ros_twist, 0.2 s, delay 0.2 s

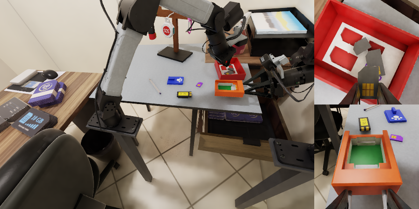R 220 -156 55, -3 91 -41, 100 3 -1, 40. L 370 -80 61, 30 -37 -88, -80 -59 -3, 20. Camera -241 4 438, 62 29 -73, 28 -95 -14

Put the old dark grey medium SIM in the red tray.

right_twist: {linear: {x: 0.000, y: 0.000, z: 0.000}, angular: {x: 0.00, y: 0.00, z: 0.00}}
right_gripper: {position: 0.000}
left_twist: {linear: {x: -0.002, y: -0.011, z: 0.050}, angular: {x: -0.10, y: -0.02, z: -0.05}}
left_gripper: {position: 0.014}
